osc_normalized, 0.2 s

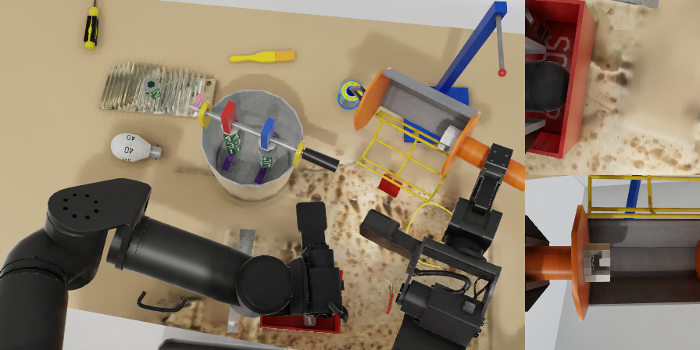R 411 -283 360, 94 -35 -3, 9 17 98, 30. L 246 -72 47, 0 0 -100, 16 -99 0, 63. Camera 159 1 1087, 27 3 -96, 10 -99 0

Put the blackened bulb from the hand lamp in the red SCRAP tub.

[0.000, 0.000, 0.000, 0.000, 0.000, 0.000, 1.00, -0.005, 0.000, 0.098, 0.000, 0.000, 0.000, -0.19]
